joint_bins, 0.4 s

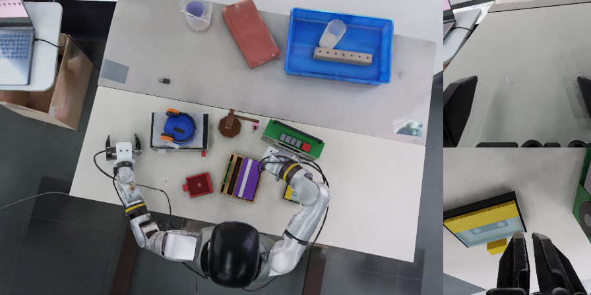R joints -112 -41 119 2 81 71 22, 265 -182 69, -5 -38 -92, 90 -42 12, 6. L joints -4 34 27 17 -10 15 -15, 310 410 31, 87 32 -36, 24 -94 -25, 81. Camera 106 41 1333, 16 2 -99, 14 -99 0

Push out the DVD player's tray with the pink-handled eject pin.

126 131 102 130 164 127 77 26 128 128 128 128 128 128 128 255
